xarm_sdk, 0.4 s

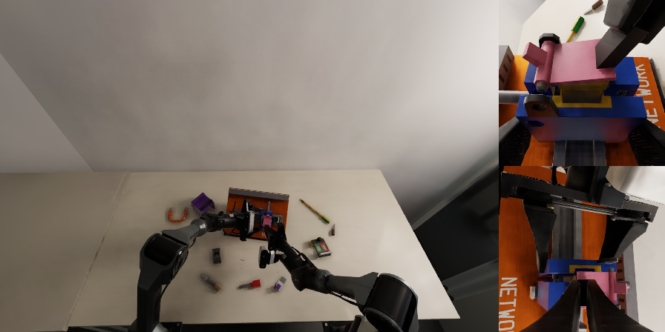R 321 -58 144, 84 41 -36, 42 -6 90, 7. L 390 -30 107, 28 -86 -44, -75 9 -65, 76. Camera -52 34 926, 67 -2 -74, -1 -100 2
right.set_servo_cartesian([321.3, -57.7, 143.9, 112.0, -13.0, 110.6])
right.set_gripper_position(60)
left.set_servo_cartesian([389.5, -29.5, 107.3, -123.7, -38.2, -139.5])
left.set_gripper_position(646)

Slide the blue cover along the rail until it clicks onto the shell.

right.set_servo_cartesian([321.2, -57.6, 143.9, 112.1, -13.1, 110.6])
right.set_gripper_position(0)
left.set_servo_cartesian([390.2, -32.6, 106.2, -122.9, -38.3, -141.0])
left.set_gripper_position(297)
